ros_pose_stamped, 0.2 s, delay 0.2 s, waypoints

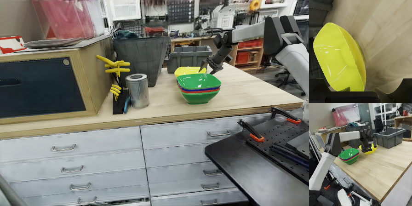R 593 -20 89, 54 19 -82, -78 -27 -57, 53. Camera -105 582 387, 82 -32 -47, -40 -91 -8
pose: {position: {x: 0.5929, y: -0.0199, z: 0.0888}, orientation: {x: -0.779, y: 0.552, z: -0.174, w: 0.242}}
gripper: {position: 0.0530}

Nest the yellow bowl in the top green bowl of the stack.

pose: {position: {x: 0.5949, y: -0.0176, z: 0.0710}, orientation: {x: -0.780, y: 0.555, z: -0.169, w: 0.234}}
gripper: {position: 0.0000}
